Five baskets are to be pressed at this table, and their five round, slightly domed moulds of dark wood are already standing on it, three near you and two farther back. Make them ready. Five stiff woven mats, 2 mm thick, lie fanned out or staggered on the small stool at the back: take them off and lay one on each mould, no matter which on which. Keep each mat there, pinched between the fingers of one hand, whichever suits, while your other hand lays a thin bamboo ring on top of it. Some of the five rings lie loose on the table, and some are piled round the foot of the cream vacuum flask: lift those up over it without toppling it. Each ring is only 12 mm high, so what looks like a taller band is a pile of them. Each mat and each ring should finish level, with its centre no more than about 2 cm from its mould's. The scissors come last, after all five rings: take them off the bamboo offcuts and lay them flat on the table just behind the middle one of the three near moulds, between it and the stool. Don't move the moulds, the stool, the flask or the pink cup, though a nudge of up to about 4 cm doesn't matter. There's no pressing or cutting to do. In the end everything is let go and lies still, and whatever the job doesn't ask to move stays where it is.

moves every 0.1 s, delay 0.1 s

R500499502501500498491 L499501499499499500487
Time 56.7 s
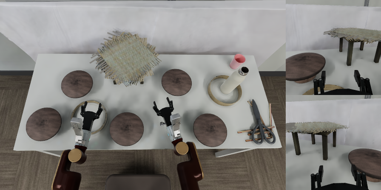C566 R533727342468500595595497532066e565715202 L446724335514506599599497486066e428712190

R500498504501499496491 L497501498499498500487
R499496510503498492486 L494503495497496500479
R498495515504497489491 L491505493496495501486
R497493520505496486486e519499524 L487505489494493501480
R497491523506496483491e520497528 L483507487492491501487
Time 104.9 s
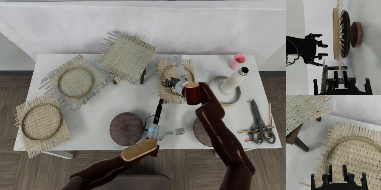C566 R545720369479573565595500530024e596682258 L533729343524505597499600496015e447709243

R537494505502506500500e516489493 L500500498500500500519
R537494505501506499500 L500500497500500500511
R535493505501506500500 L498501492500500500506
R536492506501507501500 L497501487
R537495506501507501500 L492497483499502500500
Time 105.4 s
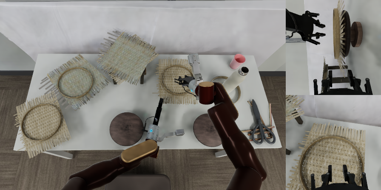C566 R564717371486572568598500520026e603678255 L533729341524504597499600496036e445709243

R536496506501507501500 L489493481
R537498505501507500500 L481484487500505500500
R536500504502507500500e509493495 L479477492500509499500
R522500503501505500500e507494497 L483482499501505500500
R523504502501506500500 L485484504501506499500
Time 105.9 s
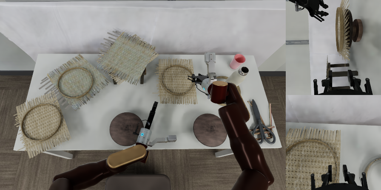C566 R581717374495570571600500508026e607676252 L525723335532505595498600495036e430708242

R527505504502508500500 L481483508501510499500
R535512503502511500500 L470483516502511500500
R533514503502512500500 L472485517502513499500
R529520502503513500500 L470489520502513499500
R524523503504514500500 L470491522502512499500
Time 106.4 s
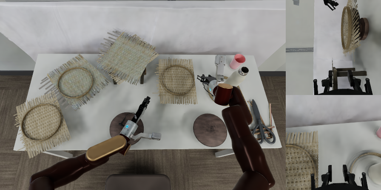C566 R596722376508567573600499490026e607678250 L514717339551503586499600497036e412701244

R519525502503513500500 L471493523502511499500
R516522502503512500500 L471494524502511500500
R508512501502507501500 L481496516501505500500
R506510501501505501500 L484496515501503500500e495495501
R509509503502507500500 L488497512500507500500
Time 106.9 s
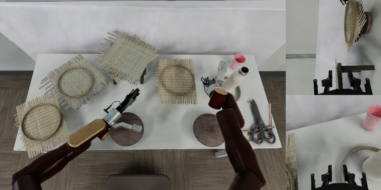C566 R605732377522564574596499471026e603683250 L503715348566501575500600500036e402693246

R505508501501505500500 L486498513500503500500
R503507501501504500500 L487497511501502500500
R506506502502505500500 L491498508500504500500
R503506501501503500500 L490498510500502500500
R503506501501503500500 L492498508501502499500
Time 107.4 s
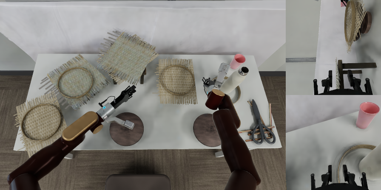C566 R609736377530562573593499463026e600685252 L497714352572501570500600500036e400691248

R504505501501504500500 L493499506501502499500
R503506501501503500500 L493499507500502500500
R502502501 L494498506
L493498507500502500500
R498500501 L494498506
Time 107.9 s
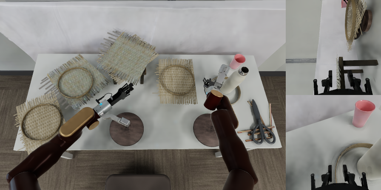C566 R611738377533560572591499459026e599686252 L495714354574500567500600500036e400689249

R498499501 L495498506
R498499501 L498499503
L499498501
L500498501
hold
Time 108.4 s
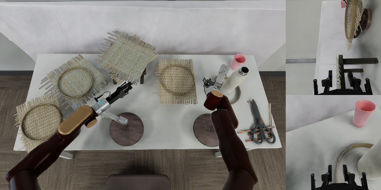C566 R610738378533560572591499459026e598686252 L493713356575500566500600500036e400689250

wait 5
R500503501 L501500501
R500505501 L503500503
R501511501 L507500506500501500500
R501516501499500500500 L510500509
R500518501 L510501509
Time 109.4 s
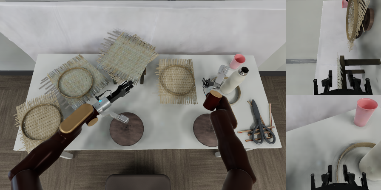C566 R610741378532561573591500459026e597687253 L495713358575499566501600500036e402689252

R501516502 L510502508
R501509501500501500474 L506503504500501500463
R501503500500501500474 L502502501500501500463
R501500500500500500486 L500503500500500501477
hold
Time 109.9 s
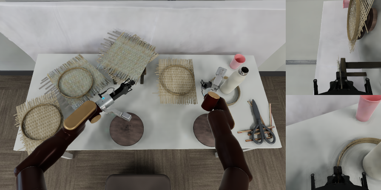C566 R610746379532561572591500459002e595687254 L498713361576499565501600500002e406689254

R502500500
R502500500
hold
R501497500 L500498500
R501495499 L500496500
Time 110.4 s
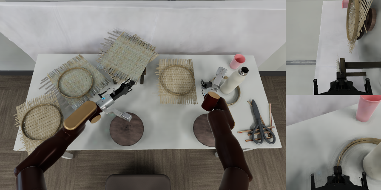C566 R610746379532561572591500459002e595687254 L498713361576499565501600500001e406689254

R501489500 L499492500
R500485500 L499489501
R501483501 L499487501
R500483501 L499487501
R500489501 L498492501
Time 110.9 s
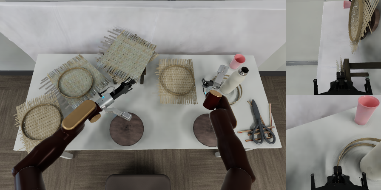C566 R610740378532562572591500459002e597686254 L498709360576500565500600500001e404688254

R500495501 L499496501
hold
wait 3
R500496502 L503500496
R500492504 L507500492500501500499
R500481508 L516501482500504500499
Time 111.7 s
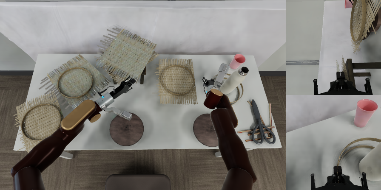C566 R610738379532561572591500459002e598685254 L499707360576499565501600501002e404688254

R499474511 L522501475500505500499
R498465511 L523502474500505500499
R497463510 L520502477500504500499
R499466508 L516502481499503500499
R500466505502500500498 L516502482499503500498
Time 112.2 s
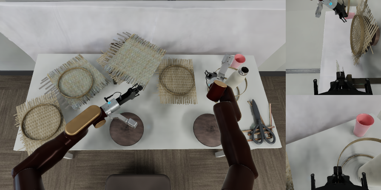C566 R609724383532562572591500459002e598681257 L508707350580499560501600501002e404689253

R500464503 L517501482500503500499
R500461502 L518501481500504501499
R500474502 L512501487
R500474502502500499499 L511501488
R500470500e499498503 L514501484500502500499
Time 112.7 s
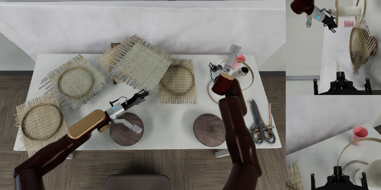C566 R610708384533560573591500459002e599678259 L515707343583500556500600500002e404690252

R500460502e499495504 L517502480500504500499
R498473502502500501499 L511501487
R496473500503500500499 L514502484500503500499
R496470496 L520502478500504500498
R498473498 L517502481500504500498
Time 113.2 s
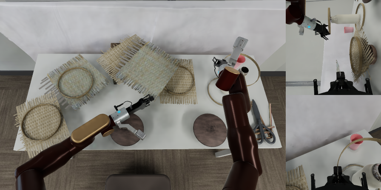C566 R609694383533559573591500459002e600676260 L523707335585499553500600501002e405692251

R494480493503500499499 L517503480500504500499
R490484486503500498498 L521505476500504500498
R485491481503499497499 L526506471499505500498e510511495
R484497479503499497499 L526507471499504500498
R483505478503499498498 L525507473500504499498
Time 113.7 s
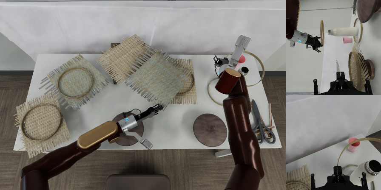C566 R605685377535554576591499459002e602678256 L533709324588500547500600501002e409695250

R484506478503500498499 L525509472500505500498
R484508477503500498499 L524510473500504500499
R483508477503499498499 L524510472499504500498
R485510477502499498499 L525509471499505500498
R486511477502499498499e498517481 L524509472500505500498
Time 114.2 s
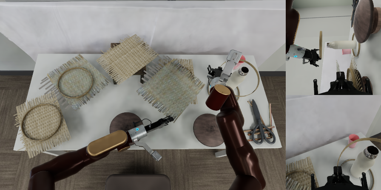C566 R597687365537548579591498459002e604684247 L546712311592499540500600501002e415699249

R488512477e497517480 L524510472500504500498
R487515477501499500499 L524510472500504500498
R489514477 L524509472500504500498
R490516476500499499499 L524509473499504500498
R492517477 L524509472499504500498
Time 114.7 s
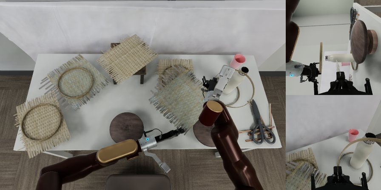C566 R592692354537546581592497460002e605690237 L558716297594499533500600501002e422703249

R493517478499498500498e500510476 L524509472500503500499
R493517478e499511476 L524510471500503500498
R492518477500498500499 L524509471500504500498
R491519477 L523508472499504500498
R492519477499499500499 L523508472499503500498
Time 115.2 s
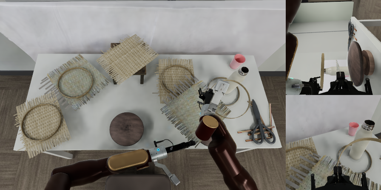C566 R588700343535545582593496462002e606694226 L571720284596499528500600500002e431706247

R491519478497500501499e493511480 L524509471500503500498
R492519479497501501499e489514482 L524509471500504500498
R490520479497502503499 L521509475500504500498
R490520479497503503499 L519509478
R489518480497503503499 L515509481500502500498e515505491
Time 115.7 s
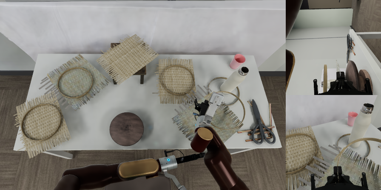C566 R585709332536549580592496461002e604698217 L582724271597499522501600500002e440709245

R487520480496503503499e477518487 L513509483
R487520481495504503499e471522487 L509511489499501500498
R488521482495505504499 L508511490
R490517486496504503499 L505512493
R490517488497503503499e475514488 L503513495500501500498
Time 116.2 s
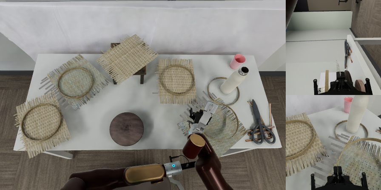C566 R580718323539556573589497454002e595705212 L588728265598499521501600500002e446710242

R492515490498502503499e472515486 L500509498
R493517491497502503499 L500504498
R497510495
R498509496e480507491
R498509496e475509488
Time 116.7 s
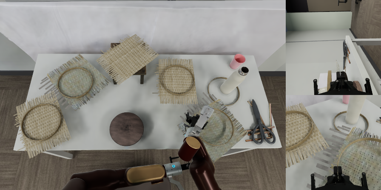C566 R578723319540559570588498452002e586709207 L588731265598500520501600500002e447710241

R497511496
R499509498
R500508499e483505494
R499507499499501501499e478506493
R498509498
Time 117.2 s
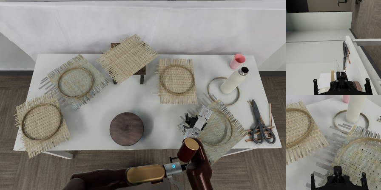C566 R577726319540559570588498452002e579712203 L588731265598499520501600500002e447710241

R500508499
R500506499
R500504499e488502495
R499502500e487503496
R498503499
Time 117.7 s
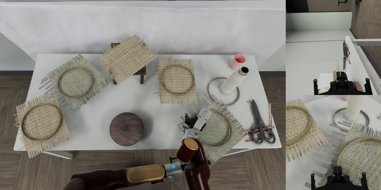C566 R577728318540560569587498451002e574713202 L588731265598499520501600500002e447710241

hold
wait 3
R500501500500500500514
R500501500500500500511
R500499500500500500516
R500498500500500500508e486502497
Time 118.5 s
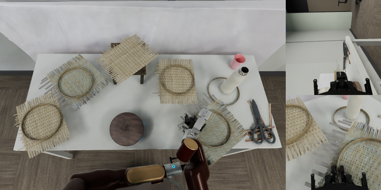C566 R577729318540560569587498451014e572713201 L588731264598499520501600500002e447710241

R499493499500500500505e482503498
R499490498
R501485500501499500506
R502483501502498499506
R505483504503496499508 L500500501500500500514
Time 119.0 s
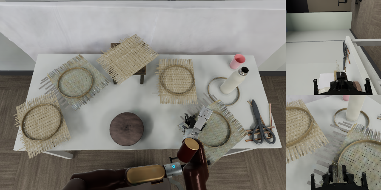C566 R577725318539560570588498452023e569714201 L588731264598499520501600500002e447710241

R507485507504494498505e511498499 L500500500500500500513
R512489513504493497500e520496500 L499499501500500500521
R514494516504492498500 L498499501500500500513
R518497521503494498500 L493499500500500500508
R518499522502495498500 L489499499
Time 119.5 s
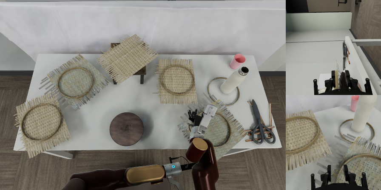C566 R580720324531555578593499463029e577712202 L587731264598500519501600500024e445710241

R516499524502496499500 L481499500
R517499523 L474498501
R516500524501499500500 L470495509
R515500525 L470492515
R516500525500499499500 L471489522501499500505
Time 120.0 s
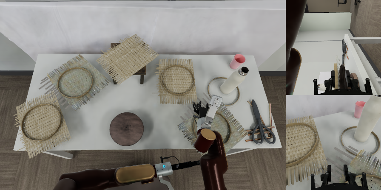C566 R587721336527553580595499468029e585710210 L576731265598500519500600499025e435710241

R515500525 L473489523501499500505
R514500525500498500500 L474488525
R513500525 L474488525
R515500524 L474488526
R513501524500499499500 L474488525
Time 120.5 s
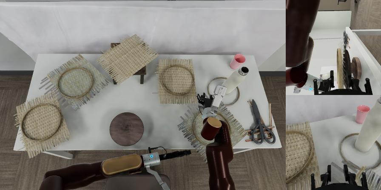C566 R594722348525553581596500471029e589708220 L562726276598500520500600499029e422705244

R514502524499498500500 L474488525
R514502524498498500500 L473488526
R514505524496499501500 L474488526501498499500
R513507523495499501500 L474488526
R513510521492499502500 L475488525500498500500
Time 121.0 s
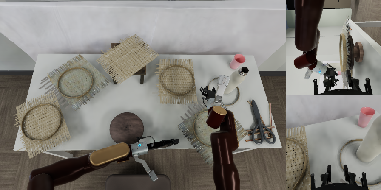C566 R600725360522557579596499473029e592703231 L548722288598500521500600500029e412700246

R512514519489499503500 L474488528501497500500
R510514518488500504500 L475490527501496500500
R510514516488500504500 L475491528501496500500
R507513514489499504500 L476490528501496499500
R507512512490500503500 L476490529501495499500e490495496
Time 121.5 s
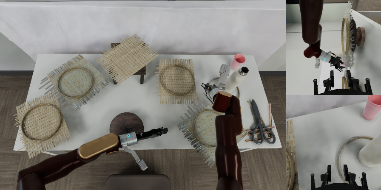C566 R604733368517573566597500475029e592696247 L535718300597500526500600500029e405695247

R506510511491500502500 L475492528500494500500
R504509510492500502500e503476524 L475493529500494500500
R504507508493500502500e504476521 L476492528500495500500
R509506507493500500500 L475491529501495500500
R506505506494500501500 L474492529501495500500
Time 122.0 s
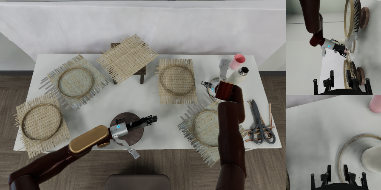C566 R607739372514583554597500475029e592686258 L523714314594500535500600500029e400692246

R504504506495500501500 L475493529500494500500
R503505505496500501500 L474494528501494500500
R503504505496500501500 L474495527501494500500
R502502504 L473496528500494500500
R502498502 L473497528500494500500
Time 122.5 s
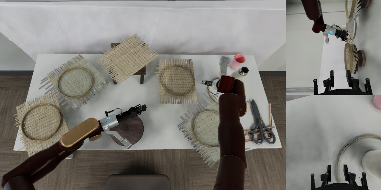C566 R608742375512587547597500476029e589678266 L510712327590500544500600500029e396688245

L472498528501493500500
L472499527501493500500
L472500527501494500500
L472499527501494500500
Re504495500 L472499527500493500500
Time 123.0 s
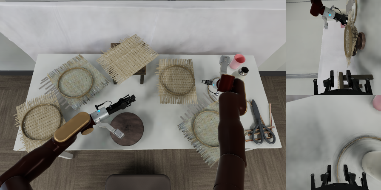C566 R608742375512587547597500476029e589677267 L496713339585500553500600500029e395687245

Re504494501 L473499526500493499500e501502499
R503498501 L484499516501496499500e502503499
R499499502 L487500513500497500500
R497500501 L485500514500497500500
L487498513501497500500
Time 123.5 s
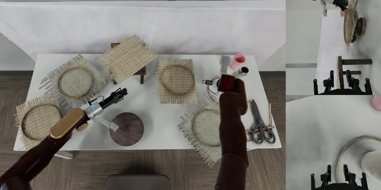C566 R608742375512587547597500476029e590676267 L487714348580500560500600500029e395687245

L489498511501497500500
L490498511500497500500
L491497509
L493498508501498500500
L493498507
